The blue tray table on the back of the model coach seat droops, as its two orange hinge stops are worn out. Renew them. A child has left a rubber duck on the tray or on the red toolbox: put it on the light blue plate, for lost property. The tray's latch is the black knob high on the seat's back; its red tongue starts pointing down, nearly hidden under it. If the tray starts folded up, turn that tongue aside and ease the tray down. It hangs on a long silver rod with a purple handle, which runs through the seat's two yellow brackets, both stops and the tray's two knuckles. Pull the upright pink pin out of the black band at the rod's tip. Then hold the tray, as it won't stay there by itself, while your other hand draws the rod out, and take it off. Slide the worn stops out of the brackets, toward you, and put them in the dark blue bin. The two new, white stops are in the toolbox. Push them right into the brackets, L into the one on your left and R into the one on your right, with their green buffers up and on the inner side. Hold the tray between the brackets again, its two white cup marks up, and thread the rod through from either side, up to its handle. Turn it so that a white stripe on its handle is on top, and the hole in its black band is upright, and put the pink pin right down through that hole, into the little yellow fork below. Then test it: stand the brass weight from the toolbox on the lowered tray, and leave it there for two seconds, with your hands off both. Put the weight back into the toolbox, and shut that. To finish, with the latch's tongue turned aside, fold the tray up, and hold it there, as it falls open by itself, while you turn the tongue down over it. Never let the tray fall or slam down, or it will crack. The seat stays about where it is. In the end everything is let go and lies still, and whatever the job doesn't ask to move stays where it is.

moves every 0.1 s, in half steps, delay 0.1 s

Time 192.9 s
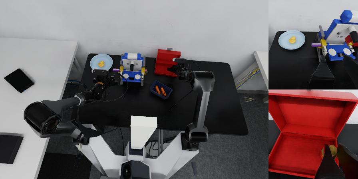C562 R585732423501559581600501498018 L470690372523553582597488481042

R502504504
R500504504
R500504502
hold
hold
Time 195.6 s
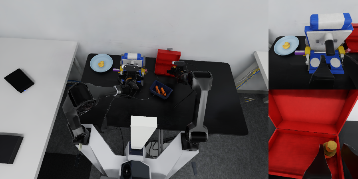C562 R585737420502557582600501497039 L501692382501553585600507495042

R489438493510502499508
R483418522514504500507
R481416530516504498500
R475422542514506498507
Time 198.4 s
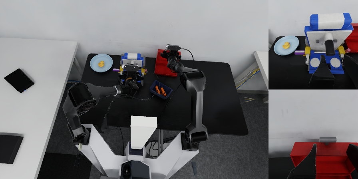C562 R573711442512539591599502486060 L501692382501553585600507495042

hold
R508506519500502498500 L500508522502500500492
R514512538 L501518546502500498492
R513516544498502496496 L501522550502500498493
R512516540 L501522550
R514514534 L503512530
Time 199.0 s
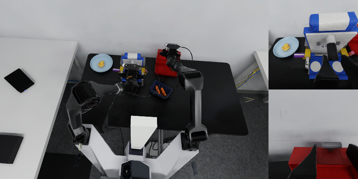C562 R573712448513538591599500486058 L501694387499552586600508496033

R515512530 L504506515
R512508517 L503502506
R511504507 L504500504
R510502501500500500480 L502500504500502498481
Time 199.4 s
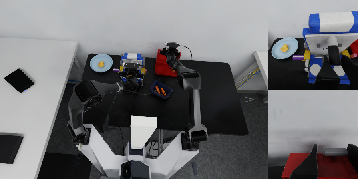C562 R574714452513539591599500486057 L502696389499552586600508496032

R508500501500500500480 L502500504500502498481
R508500501500500500490 L502500504500502498490
L502500504500502498491
L500500504500502498491
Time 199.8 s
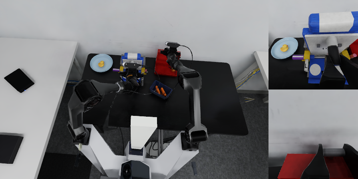C562 R575714452513539591599500486040 L502696390500552586600507496023

L500500502
R496492479498500502500 L500502500498506486490
R490484459496500502500 L500500500497510472490
R488484440492500501500 L498500500496510461490
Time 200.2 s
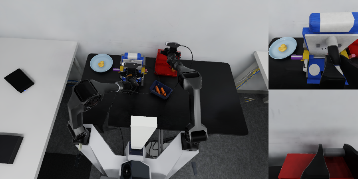C562 R574714451513540591599500486040 L502696390504551586600502495023

R489486432492500499500 L500500498497512457490
R491494431492502499500 L502500498497512457490
R491498431492502499500 L502502496495512455490
R491504431490502501500 L502500496495512455490
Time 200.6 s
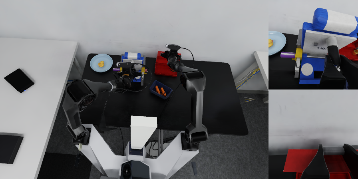C562 R573712441513544589599501486040 L502696390521550584597477489023

R491508431490502501500 L503500494495512455490
R491514431490500501500 L505500494497512455490
R491520431492500499500 L505500494497512455490
R491526433492500499500 L505498494497512453490
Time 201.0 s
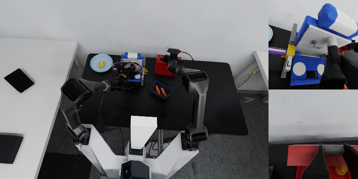C562 R572713430512549586599501485040 L503696390538544581587453484023

R493530433490502499500 L505498494497512453490
R493536437490502501500 L505498494497512453490
R495542439490500501500 L505496494499512452490
R494548443490500501500 L505496494499512452490
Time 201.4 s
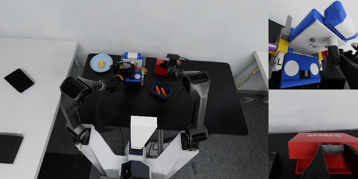C562 R570717420512554584599500485040 L503695390553534577571432481023

R494554445490500499500 L505496494499512452490
R498540462492500499500 L505496494500508466490
R500540468492502499500 L505496494499508470490
R499540470492500499500 L505496494501508470490
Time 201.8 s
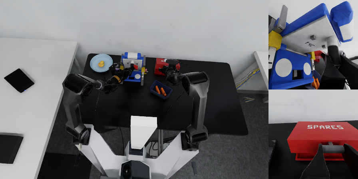C562 R569723413512557581599501485040 L503695390563522574553418479023

R500546468492502499500 L503496494501508470490
R501540472492502499500 L503496494500504478490
R500536478494502499500 L503496494501502488490
R502530482 L503496494
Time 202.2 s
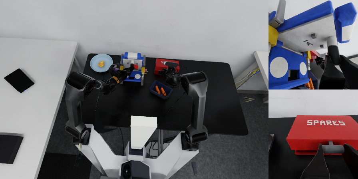C562 R569727410512560579599501485040 L503695390568514572541411479023

R502532482494500497500 L503496494
R502534480494500497500 L502496496
R502532482494500497500 L502496496
R502530484 L502496496
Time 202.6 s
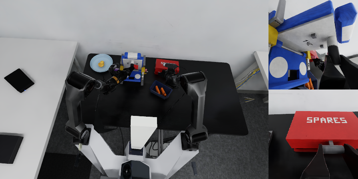C562 R569730409511561578599500485040 L503695390568514572541411479023

R504528484496500498500 L502498496
R504520486 L500498496
R503514488 L500498496
R503512490
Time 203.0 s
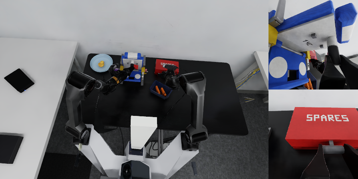C562 R568733408511562578599501485040 L503695390568513572540411478023

R503512490
R503510490
R503510490
R503510490
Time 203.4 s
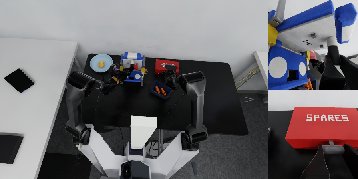C562 R568733408511562578599500485040 L503695390568513572539411479023

R503508490
R503508492
R501506492
R501504494
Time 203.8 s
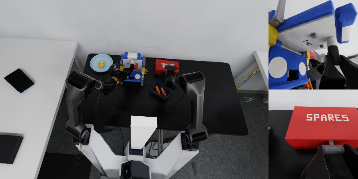C562 R568733407512561578599500485040 L503695390568513572539411479023

R500504496
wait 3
R500508498
R498514496
R498512498
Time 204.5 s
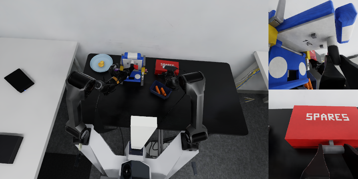C562 R569734407512562578599499485040 L503695390568513572539411479023

R500508498
R500504500500500502514
R500504500500502502514
R498500504502502502509
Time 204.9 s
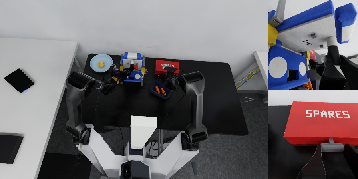C562 R569736405512563576599498486048 L503695390568513572539411479023

R497488512
R498486514506502503500
R499486512506502503500
R497488512
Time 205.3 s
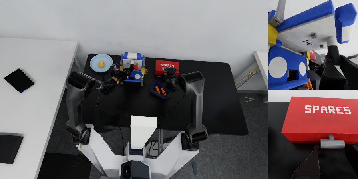C562 R569737405512564576599498486053 L503695390568513572539411479023

R493464491504502504500
R489440471501502506500
R471438457498504520496
R453454453495504532500
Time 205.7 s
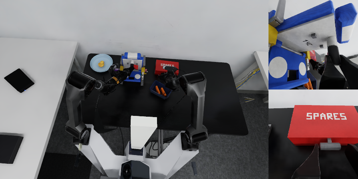C562 R568731404511562577599501485053 L503695390568513572539411479023

R443474453491506543492
R439484453489506545493
R437490455491506547490
R436492457491506547493
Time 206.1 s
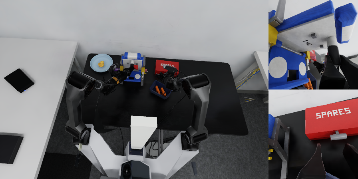C562 R559725397501566575595522480044 L503695390568513572539411478023

R436494459491506547491
R436496459491506545494
R438498459491506545491
R438498457493506546493
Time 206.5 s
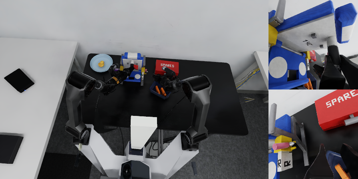C562 R549724392487567573585546474033 L503695390568513572539411478023

R438496459493506546490
R438492461495506548493
R438492463495506548491
R438492461495506548494
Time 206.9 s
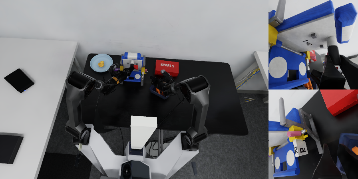C562 R539724386473565571569564467021 L503695390568513572539411478023

R438496461495506546491
R440500461493506546493
R461504470495504530500
R465506472495504528500
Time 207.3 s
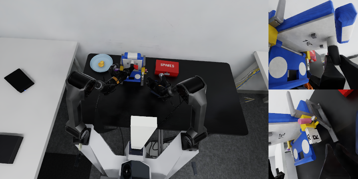C562 R529723381461557572549579464011 L503695390568513572539411478023

R469508472495504526500
R469510472495504526500
R478508478496502518500
R481508486496502514490
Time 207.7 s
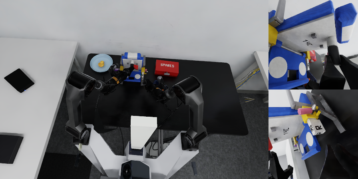C562 R523723378455552572536585461011 L503695390568513572539411478023

R485510490497502512490
R485512492497502510500
R484510496497502510500
R482506498499502510500
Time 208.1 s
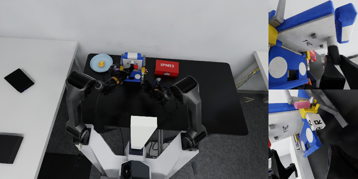C562 R520724376452550572530586459000 L503695390568513572539411478023

R482504500499502510500
R486504500499502508500
R492502501
hold
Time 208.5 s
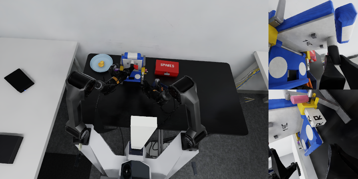C562 R518724376450548572525587459000 L503695390568513572539411478023

hold
hold
hold
R492510517
R484518536
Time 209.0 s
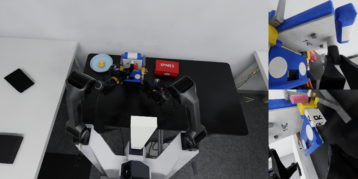C562 R517725377450548572524588458000 L503695390568513572539411478023

R479512544
R482504540500498498500
R493482527502492498500
R502458518504486500500
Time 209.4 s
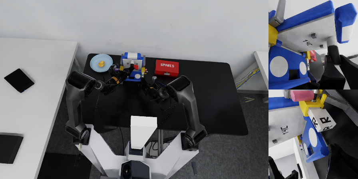C562 R513725383449547573523588460000 L503695390568513572539411478023

R504442519510482503500
R503428526513478505500
R502428538517476508500
R503434545517474508500
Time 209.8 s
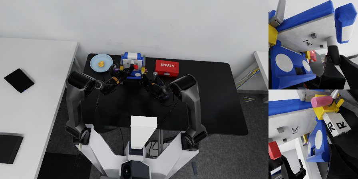C562 R514719386442543569525590465000 L503695390568513572539411478023

R504448541515478508500
R502460532513482505500
R501472524510486505500
R502484518508490503500
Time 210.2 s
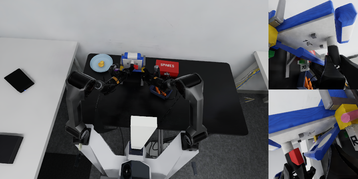C562 R514712393433535565524594474000 L503695390568513572539411478023

R502490516506492503500
R504492517506492503500
R504492519506492503500
R506492517504494502500
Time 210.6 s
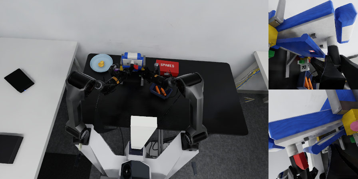C562 R514710396429532563523595478000 L503695390568513572539411478023

R505494511
R506496505
R504498502
R504498502
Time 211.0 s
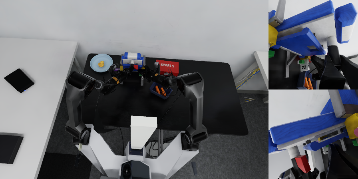C562 R514710397428531562523595479000 L503695390568513572539411478023

R506498503
R506498503
R504498502
R504498502
hold
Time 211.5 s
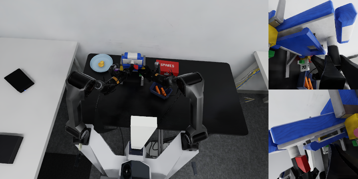C562 R514709397427531561523595480000 L503695390568513572539411478023

hold
hold
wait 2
L502500502502496516490
L504500502503492530490
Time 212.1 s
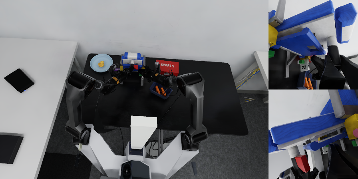C562 R514710397427531561523595480000 L503695390568513572540411478023

L504502500503490543490
L502502502503490545490
L502502502503490545490
L502502502503490545490
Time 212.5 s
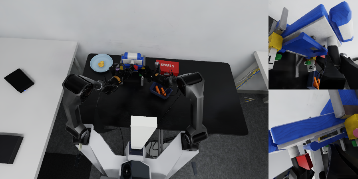C562 R514710397427531561523595480000 L503695390560526576560422479023

L502502502503490547490
L502502502503490547490
L502502502501490546490
L500502500501490546490
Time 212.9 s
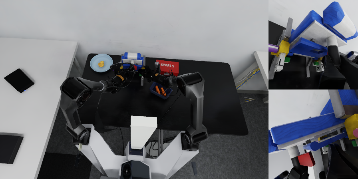C562 R514710397427531561523595480000 L503695390547538580578441482022

L500504500501490546490
L500504500501490546490
L500504502501490546490
L500502502501488546490
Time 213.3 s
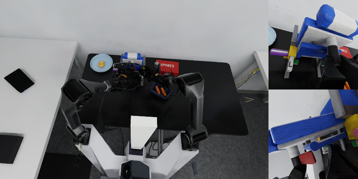C562 R514710397427531561523595480000 L502696390531547583592464486022

L502500502501488544490
L502500502501488544490
L500502502501486542490
L502500502501486542490
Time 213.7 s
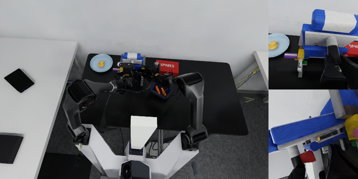C562 R514710397427531561523595480000 L501696390513551585599491490022

L502500502501490526490
L502500502501494512490
L504500502
L504500502
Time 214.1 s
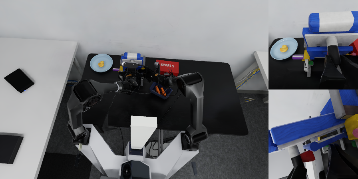C562 R514710397427531561523595480000 L501696390502552586600507494022

L504500502
L506500503
L504500502
L504500502
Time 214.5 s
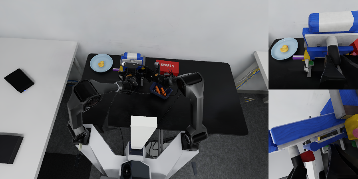C562 R514710397427531561523595480000 L501696390501552586599508494022

L504500502
L504500502
L504500502
L504500502
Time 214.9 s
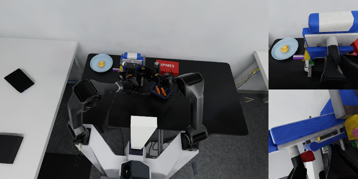C562 R514710397427531561523595480000 L501696390500552586599509494022

hold
hold
hold
hold
